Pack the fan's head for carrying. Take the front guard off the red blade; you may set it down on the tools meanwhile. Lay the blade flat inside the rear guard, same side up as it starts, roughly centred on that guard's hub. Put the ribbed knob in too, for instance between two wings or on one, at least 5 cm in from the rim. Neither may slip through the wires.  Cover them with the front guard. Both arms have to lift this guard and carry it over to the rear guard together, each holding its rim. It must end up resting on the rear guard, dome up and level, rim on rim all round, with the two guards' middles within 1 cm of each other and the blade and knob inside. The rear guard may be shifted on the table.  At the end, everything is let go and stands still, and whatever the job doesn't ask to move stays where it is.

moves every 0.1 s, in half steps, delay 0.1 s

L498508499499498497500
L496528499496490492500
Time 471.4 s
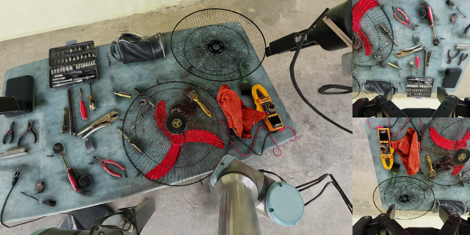C570 R568587327485588545404498472087 L405585284489588547403502474088

L490558497492476485500
L485598493487462475500
L479636487482444465500
L473670474479428455500
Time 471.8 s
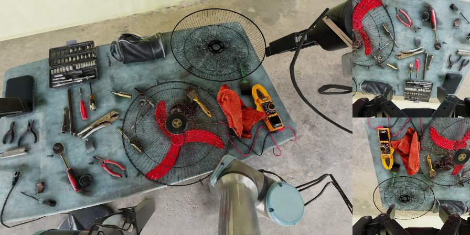C570 R568587327485588545404498472087 L404592283491590543407508464088

L469700460475414448500
L468722443471402440500
L472734426468392437500
L477740408465384434500
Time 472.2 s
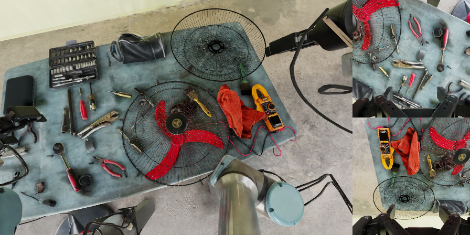C570 R568587327485588545404498472087 L400617279498595531430521432088

L487738393462380435500
L497728381462378435500
L507712374463380440500
L518690375464386442500
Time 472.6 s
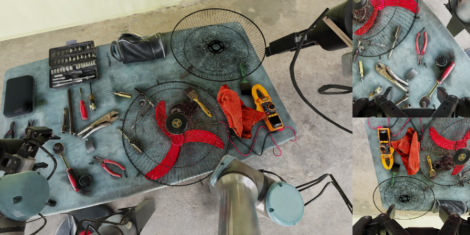C570 R568587327485588545404498472087 L399642268511598519471522407088

L526664380466396449500
L529638392469408454500
L529608411474424462500
L524576434480444472500
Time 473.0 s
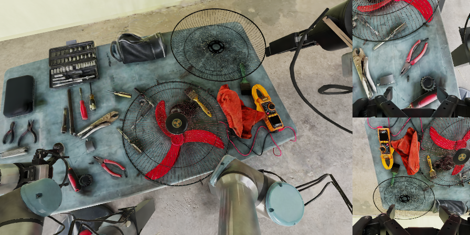C570 R568587327485588545404498472087 L401664252526596513522507403088

L518548458487464481500
L511528474493480489500
L506514487496490494500
L504506493
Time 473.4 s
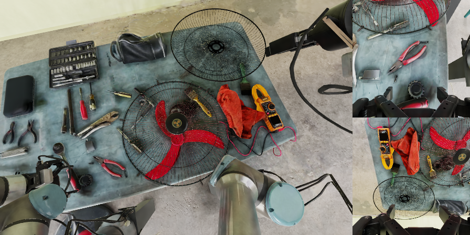C570 R568587327485588545404498472087 L403670247531594513536501407088

L501504496
hold
hold
hold
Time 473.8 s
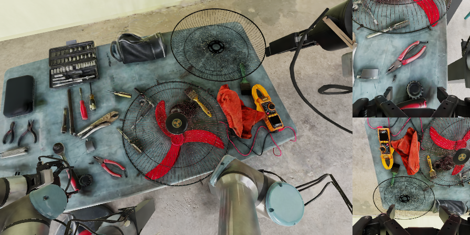C570 R568587327485588545404498472087 L403670247532594512537499407088

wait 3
L500510500500500500479
L500522500500500500479
L498534499500500500479
L499542497
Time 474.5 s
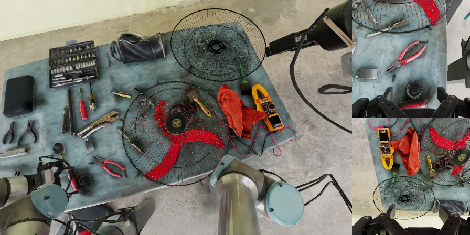C570 R568587327485588545404498472087 L403672247532594512537499407073

L499546497502500501494
L499536497
L499538497
L498538499
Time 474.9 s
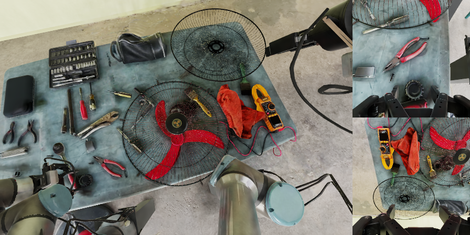C570 R568587327485588545404498472087 L403676246532594512537499407067

L498542499
L498546499
L498548499
L498538499
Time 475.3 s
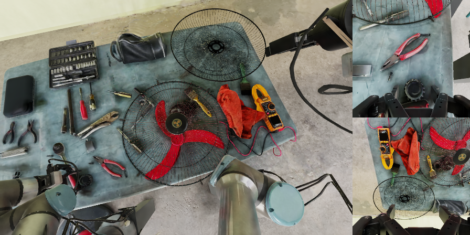C570 R568587327485588545404498472087 L403682246532594513537500407067

L500532500
L500526500
L500522500
L500520500
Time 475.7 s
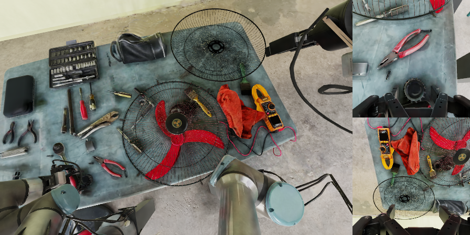C570 R568587327485588545404498472087 L403686246532594513537500407067

L500516500
L500514500
L500508500500500500460
L499502502500500500460
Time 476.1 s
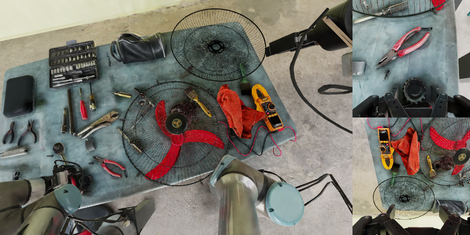C570 R568587327485588545404498472087 L403688246532594513537500407067

L499496502500500500460
L499492502
L499490502500500500460
L499486502500500500460
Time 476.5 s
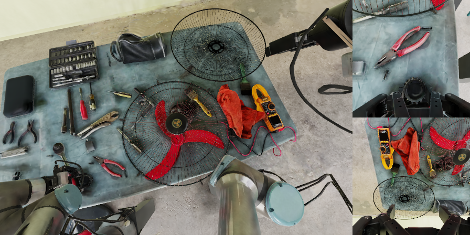C570 R568587327485588545404498472087 L403688246532594512537499407046

L499476504500500500460
L499464504500500500460
L499446504
L497430503
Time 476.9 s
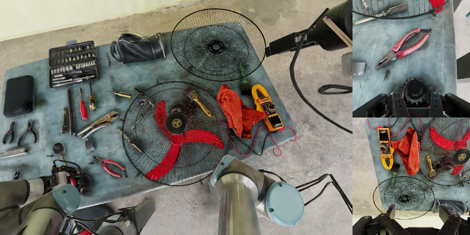C570 R568587327485588545404498472087 L403685246532594512537499407046

L499410504
L501396504
L506386513
L515382520
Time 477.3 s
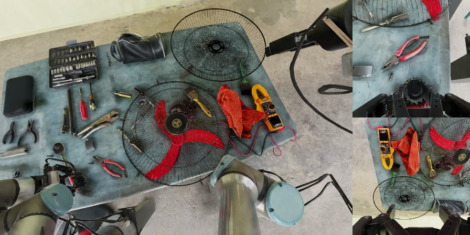C570 R568587327485588545404498472087 L403676246532594512537499407046

L521390526
L526398530
L524418529
L521434526
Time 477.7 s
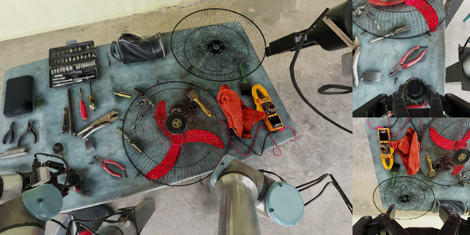C570 R568587327485588545404498472087 L406662249532594512537499407046

L513456517
L509472511
L504484508
L503490505
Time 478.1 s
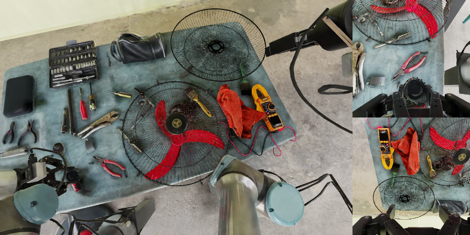C570 R568587327485588545404498472087 L407657251532594512537499407046

L501494504
L501496503
L501496503
hold
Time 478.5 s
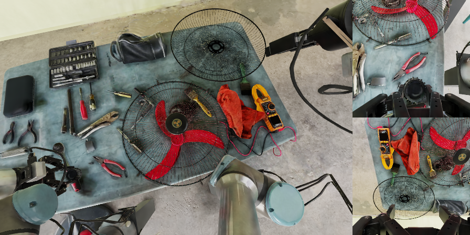C570 R568587327485588545404498472087 L407657251532594512537499407046

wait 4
L499500504
L496494520499498502490
L494484544497494503490
L492474575494492504490
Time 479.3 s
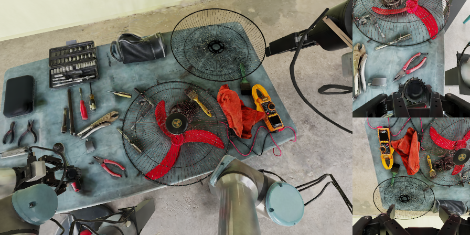C570 R568587327485588545404498472087 L407656252532594512538499407046

L491464611494488506490
L495456645491484508490
L504450682491480508490
L516448716491478510490
